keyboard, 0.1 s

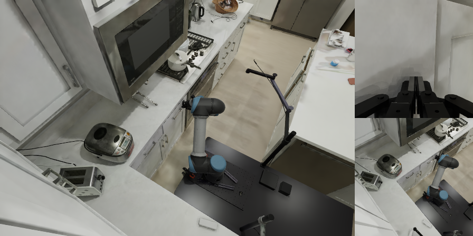R 60 1602 1248, -53 79 32, 67 62 -41, 1. Camera 1434, 0 82 57, 100 0 0

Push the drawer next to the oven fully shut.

> a3 w1 x1
